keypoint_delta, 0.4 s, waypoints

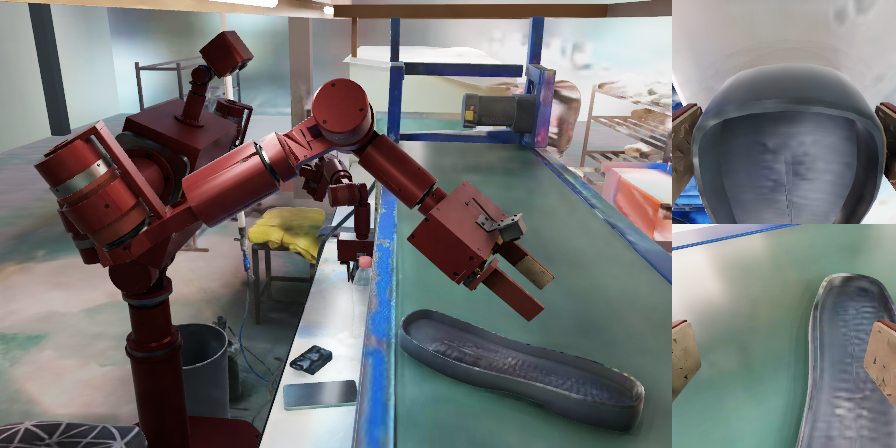R 221 282 556, 73 57 -37, -46 0 -89, 74. L 78 719 1504, 2 98 17, -99 0 13, 70. Camera 768, 0 34 94, 100 0 0

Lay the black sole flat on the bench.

R532499433497501472475501485 L504522499540500496460500507
